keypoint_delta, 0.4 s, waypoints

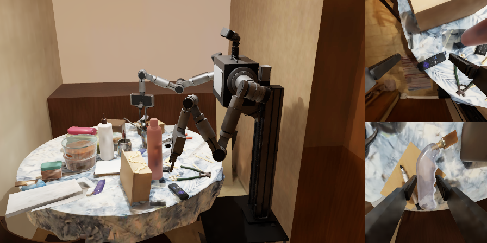R -279 767 2170, -1 100 -1, -96 -1 26, 35. L -55 715 1371, -26 96 -5, -8 3 100, 92. Camera 892, 0 34 94, 100 0 0

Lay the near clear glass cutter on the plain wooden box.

R501529501468499508537500490 L501501498500500500500500500
